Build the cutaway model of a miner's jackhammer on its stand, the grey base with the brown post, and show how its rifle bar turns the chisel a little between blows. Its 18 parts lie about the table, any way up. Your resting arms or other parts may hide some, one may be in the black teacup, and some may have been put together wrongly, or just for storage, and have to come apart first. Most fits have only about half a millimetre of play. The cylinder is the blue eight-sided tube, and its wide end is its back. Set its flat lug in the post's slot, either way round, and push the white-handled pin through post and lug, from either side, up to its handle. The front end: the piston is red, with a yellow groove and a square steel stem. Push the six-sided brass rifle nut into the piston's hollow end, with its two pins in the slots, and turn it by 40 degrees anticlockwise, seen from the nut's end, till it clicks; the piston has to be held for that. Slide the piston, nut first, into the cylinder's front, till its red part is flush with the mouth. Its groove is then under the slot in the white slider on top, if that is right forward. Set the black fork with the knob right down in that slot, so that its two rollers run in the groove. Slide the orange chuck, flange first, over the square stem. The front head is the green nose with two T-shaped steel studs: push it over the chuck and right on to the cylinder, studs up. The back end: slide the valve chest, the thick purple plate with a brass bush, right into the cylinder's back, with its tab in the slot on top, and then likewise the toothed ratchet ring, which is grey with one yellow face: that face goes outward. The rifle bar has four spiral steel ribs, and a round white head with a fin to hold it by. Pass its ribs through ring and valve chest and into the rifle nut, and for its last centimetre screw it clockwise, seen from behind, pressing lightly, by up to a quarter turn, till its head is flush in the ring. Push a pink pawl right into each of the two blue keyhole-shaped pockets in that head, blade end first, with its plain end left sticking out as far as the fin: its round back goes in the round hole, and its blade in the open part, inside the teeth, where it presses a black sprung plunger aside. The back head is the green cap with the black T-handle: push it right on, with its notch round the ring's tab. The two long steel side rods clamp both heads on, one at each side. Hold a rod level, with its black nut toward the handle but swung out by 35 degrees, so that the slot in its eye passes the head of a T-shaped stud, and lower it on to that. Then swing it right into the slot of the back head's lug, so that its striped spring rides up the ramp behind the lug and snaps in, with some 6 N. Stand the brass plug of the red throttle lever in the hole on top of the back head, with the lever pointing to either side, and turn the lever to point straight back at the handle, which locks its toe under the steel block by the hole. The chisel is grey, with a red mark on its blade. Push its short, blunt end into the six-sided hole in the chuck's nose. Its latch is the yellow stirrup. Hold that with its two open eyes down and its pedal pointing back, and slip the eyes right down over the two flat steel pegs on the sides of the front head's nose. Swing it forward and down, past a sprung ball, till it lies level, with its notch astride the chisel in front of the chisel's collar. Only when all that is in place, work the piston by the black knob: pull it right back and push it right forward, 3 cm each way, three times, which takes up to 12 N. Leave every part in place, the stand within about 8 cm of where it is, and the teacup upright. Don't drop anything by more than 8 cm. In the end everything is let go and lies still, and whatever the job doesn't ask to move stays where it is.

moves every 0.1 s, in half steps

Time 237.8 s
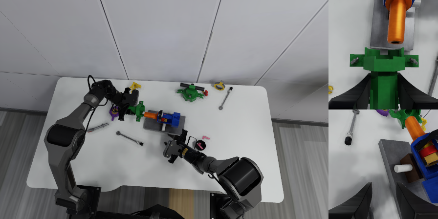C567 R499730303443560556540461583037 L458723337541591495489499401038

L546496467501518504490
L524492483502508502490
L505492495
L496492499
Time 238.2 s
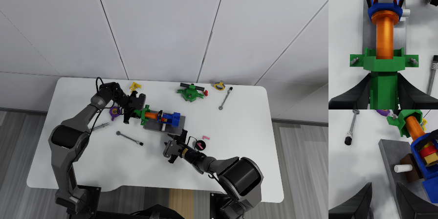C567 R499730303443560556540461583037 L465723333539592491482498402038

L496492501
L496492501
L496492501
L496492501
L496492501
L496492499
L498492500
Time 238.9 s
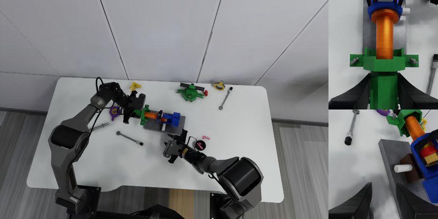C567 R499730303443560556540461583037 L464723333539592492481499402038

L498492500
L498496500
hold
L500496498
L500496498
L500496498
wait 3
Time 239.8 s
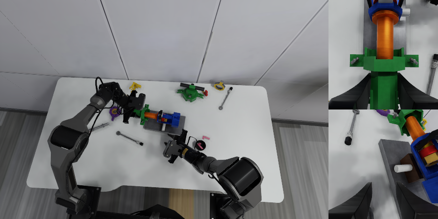C567 R499730303443560556540461583037 L464722333539592492481499402038

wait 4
L500502498
L503502497
L505502497
L505502497
L505502497
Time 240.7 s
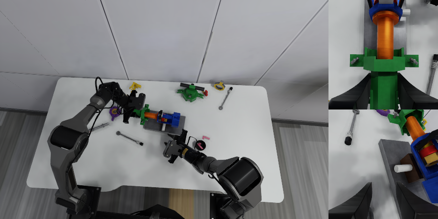C567 R499730303443560556540461583037 L464722333539592492482499402038

L507502497
L507502497
L507502497
L504502499
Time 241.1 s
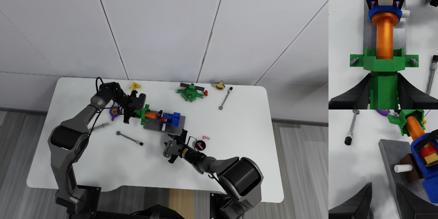C567 R499730303443560556540461583037 L465722332539592492482499402038

L504502499
L504502499
L504502499
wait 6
L502502500
L504502501
L508502500
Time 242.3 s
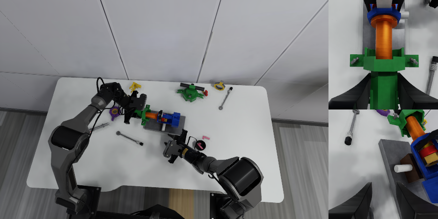C567 R499730303443560556540461583037 L466722332539592492481499402038

L510502500
L515502499
L516502502
L514502503
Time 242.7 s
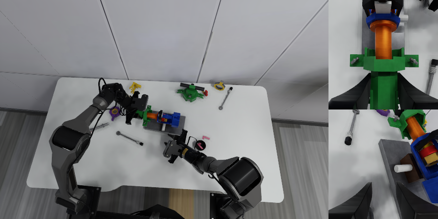C567 R499730303443560556540461583037 L467722331538592492481499402038

L514500501
L518502500
L516502502
L516502502
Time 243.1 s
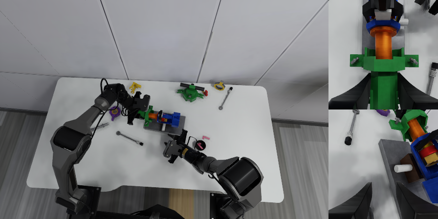C567 R499730303443560556540461583037 L470722331538592492481499402038

L518502502
L516502502
L518502502
L518502502
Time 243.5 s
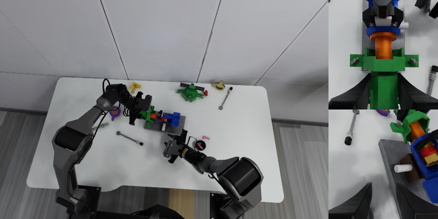C567 R499730303443560556540461583037 L472722331538592492481499402038

L516502502
L518502502
L520502500
L518502500
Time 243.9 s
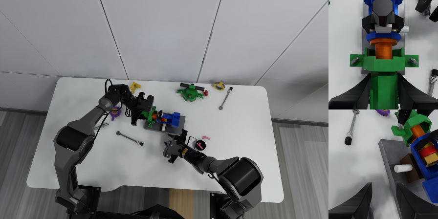C567 R499730303443560556540461583037 L474722330538592492482499402038

L518502500
L518502500
L516500502
L518502500
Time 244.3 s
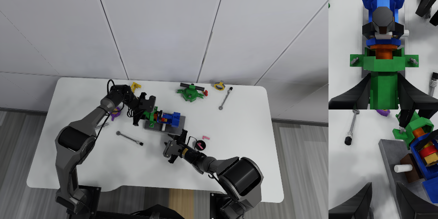C567 R499730303443560556540461583037 L476722330538592492482499402038

L520502500
L518502500
L518502500
L521502499
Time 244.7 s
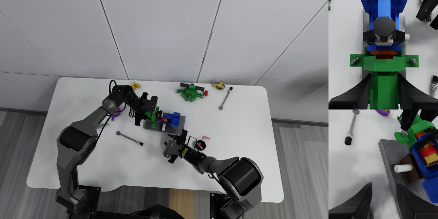C567 R499730303443560556540461583037 L478722330538592492482499402038

L519502498
L519502498
L521502499
L519502498
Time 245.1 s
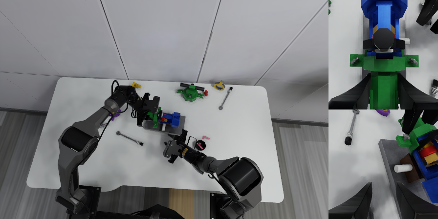C567 R499730303443560556540461583037 L480722329538592493482499402038

L519502498
L523502497
L523502497
L517502498
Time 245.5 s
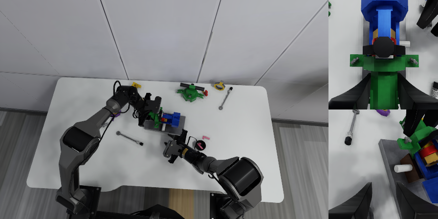C567 R499730303443560556540461583037 L481722329537592493482500402038

L513502499
L513502499
L513502499
L513502499
L513502499
L511502496
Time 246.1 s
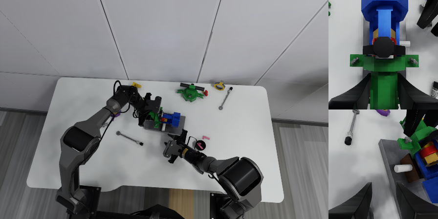C567 R499730303443560556540461583037 L481722329537592492482499402038

L511502496
L509502496
L505502497
L500500502500500500490
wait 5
L500500500500500500523
L500500500500500500523
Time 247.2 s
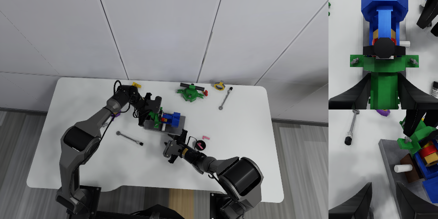C567 R499730303443560556540461583037 L482722329537593492481499402048

L498500500500500500519
L493502503
L491504504
L489504504
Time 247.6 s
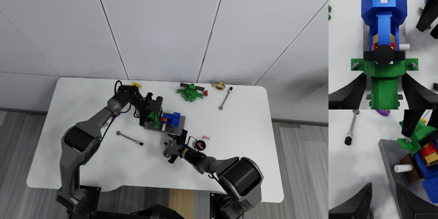C567 R499730303443560556540461583037 L483721329538592493480500402059

L489506502
L489506502
L489506502
L489506502
L489506502
L489506502
L489506502
L492504500
L492504500
L492504500
L494504499
L494504499
L494504499
L495504497
L495504497
L494504499
L496504499
L496504499
L496504499
L496502499
L496502499
L468466505502494502500
L442430510503488503500
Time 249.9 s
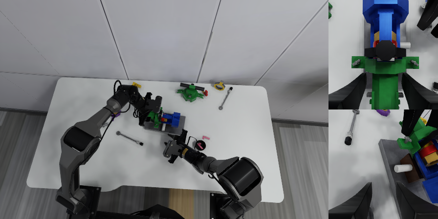C567 R499730303443560556540461583037 L481720330538592493483500402059

L401448523502468509509
L369482528498452516509
L352524530493440521512
L347540531493436523509
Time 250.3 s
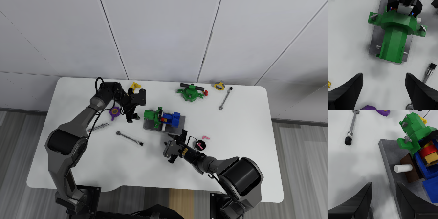C567 R499730303443560556540461583037 L461718334531595499509496400072

L347540533497436522512
L349534534499436522509
L349532532499436522505
L348532529499436522500
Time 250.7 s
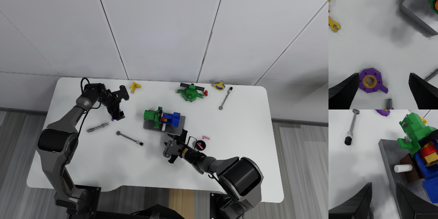C567 R499730303443560556540461583037 L437725339519598505545496411082

L397520520500458516500
L444510510500480508500
L481504504501496504500
L494502501
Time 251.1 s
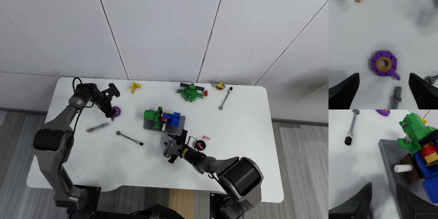C567 R499730303443560556540461583037 L427726341513599508558499418082

L496502499
L496502499
L496502499
L496502501
L496502501
L496502501
L496502499
L496502499
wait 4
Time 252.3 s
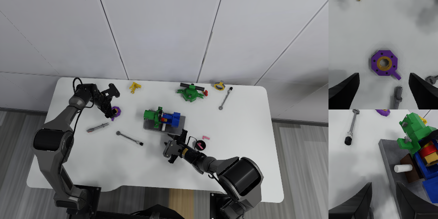C567 R499730303443560556540461583037 L427727341513599508557499418082

hold
hold
hold
L502516502500500502488
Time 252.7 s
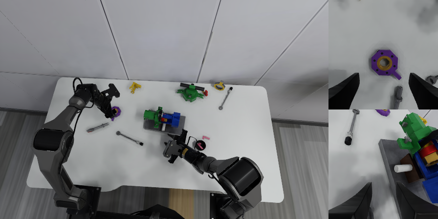C567 R499730303443560556540461583037 L427727341512599508557500418080

L503536503500500502488
L503532503498500502493
L504538501
L504536501498502502500
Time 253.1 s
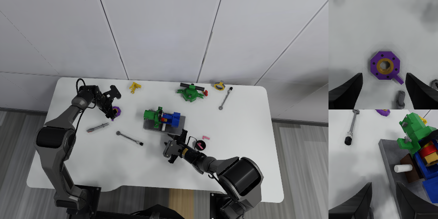C567 R499730303443560556540461583037 L427732341511599507557500418071

L505534503
L506526501
L504520499
L504520499
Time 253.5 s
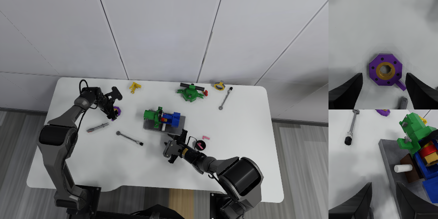C567 R499730303443560556540461583037 L427736341511599507557500418071

L504520501
L504522501
L504516499
L504516499
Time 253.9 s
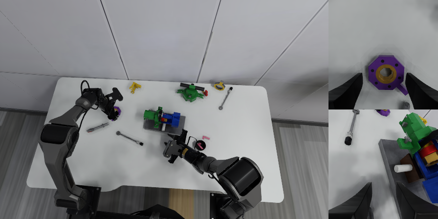C567 R499730303443560556540461583037 L427738342511599507557500418071

L506518499
L506514499
L504510499
L504506499
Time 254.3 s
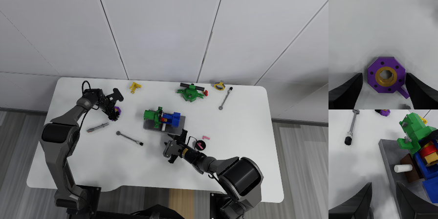C567 R499730303443560556540461583037 L427740342511599507557500418071

L504504499
L502504498
L502504498
L502504498
L502504498
L502502498
L502502498
L504502499
L502502498
L502504498
L502504498
L502502498
L502502498
L502502498
L502502498
L502502498
L504502499
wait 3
L502500498500500500460
L502500498500500500460
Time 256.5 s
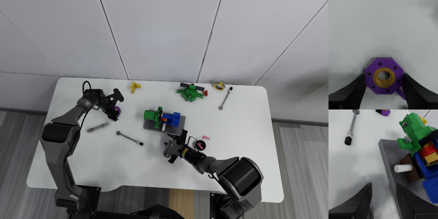C567 R499730303443560556540461583037 L428740341511599507556500417058

L500500500500500500460
L500500500500500500460
L500500500500500500460
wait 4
R512478509507508489500 L507468495499496496490
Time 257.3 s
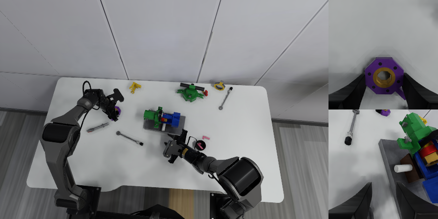C567 R500730303444561556540460583037 L428740342511599507556500417058

R527456518513518478500 L514436491495490493490
R524428512503518478500 L545418475486474478490
R516412502491514484500 L573408467479460467490
R500398484478500497500 L597410462475450457490
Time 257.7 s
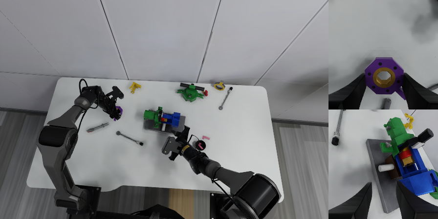C567 R503719305456565561542454579037 L434731337520598501567487427058

R486390470472486506500 L606412456472448453490
R491378469471476512494 L609410455472448453490
R498370471475470513494 L609408453470450450490
R508358475486460517495 L610410449468450450490
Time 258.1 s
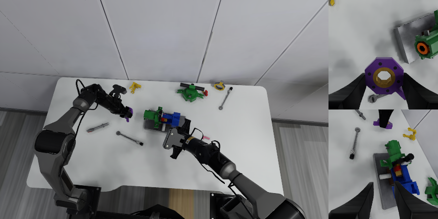C567 R501698302446570546534468589031 L451720331544590496578459453058

R513350478493456521500 L610408449466452449490
R519346490513452525500 L609404451466452449490
R515342497524450530500 L611402451466454449490
R507392495521466523500 L609400453466454449490
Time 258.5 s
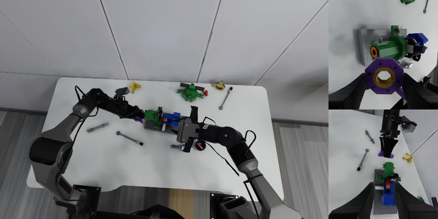C567 R505675304427560534517467593030 L469707322567574496573433485058

R500440490513480515500 L606398456466454449490
R496478489503492507500 L597400462466452449490
R496488491 L590402463466450451490
R497490493 L580408465463450453490
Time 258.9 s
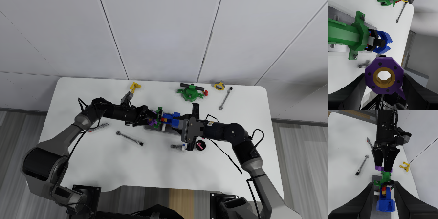C567 R505671303424556533513464592030 L485695315583555504554418517058

R499490494 L571412465461450454490
R499490494 L544434479474466468490
R497490493 L522456493488482481490
R497490493 L506470501498494491490
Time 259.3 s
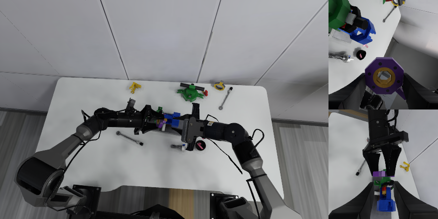C567 R505671303424556533513464592030 L492688311589544512538415537058

R499490494 L502478502501496494490
R499490496 L500478502
R497490493 L500478502
R497490493 L500476500
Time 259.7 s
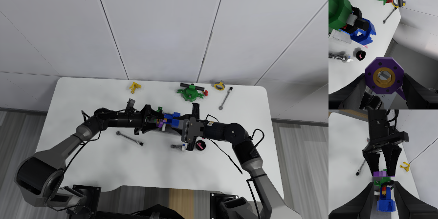C567 R505671303424556533513464592030 L492688311589544513537415538058

R497490493 L500476500
R499490494 L500476500
R499490494 L502476502
R499490496 L502478502
R499490496 L502480500
R499492496 L500482500
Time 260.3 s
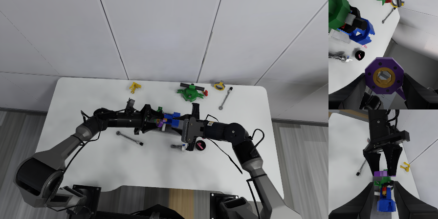C567 R505671303423556532513464593030 L492687311589544513536415538058

R499492496 L500484500
R499492496 L500484500
R499492496 L502484500
R499492496 L502486500
R499492496 L500486500
R498494498 L500486502
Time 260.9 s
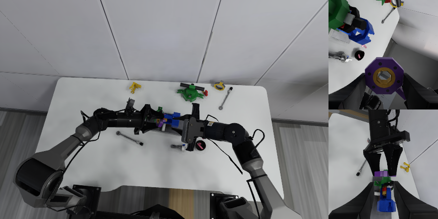C567 R504670303423555532513464593030 L492687311589543513536415538058

R498494498 L500486500
L500486500
L502486500
L502486500
L502486500
L500486500
L500486500
L500486500
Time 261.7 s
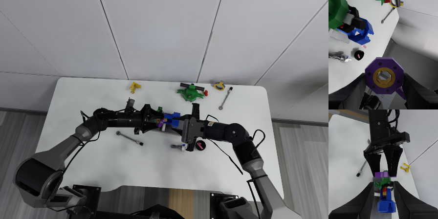C567 R504670303423555532513464593030 L492686312589543513536415538058

L502488500
L502488500
L500488500
L500490500
L502488500
L502488498
L500490500
L500490500
L500488500
L502488500
L502488498
L502488500
L500490500
L500488500
L500488500
L502490500
L502490500
L502488498
L500488500
L500488500
L500488500
L502488498
L502490498
L502490498
L500492500
L500492500
L502492500
L502492500
L502492500
L502492500
L502492500
L502492500
L502492500
L502492498
L500494498
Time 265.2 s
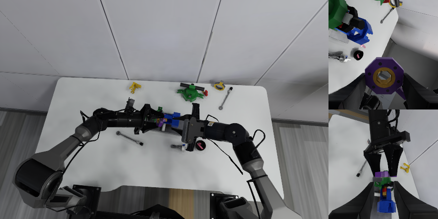C567 R504670303423555532513464593030 L492686312589543514535414538058

L500494500
L500496500
L502496498
L502496498
L502496498
L500496498
L500496498
L500496498
L500496498
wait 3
R488512510502500502491
R476524517501500504491
